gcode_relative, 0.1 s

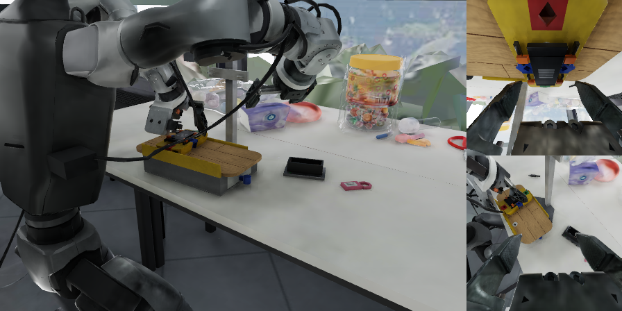R 270 -229 185, 33 66 -68, 89 -45 0, 85. L 267 -5 85, 48 12 -87, -24 97 1, 84. Camera -289 -607 359, 71 59 -38, 64 -77 0

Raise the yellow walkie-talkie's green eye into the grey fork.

T1 G91 G1 X0.0 Y0.0 Z0.0 A0.0 B0.0 C0.0 S85.3
T2 G91 G1 X0.3 Y-0.1 Z-3.1 A0.0 B0.0 C0.0 S85.5
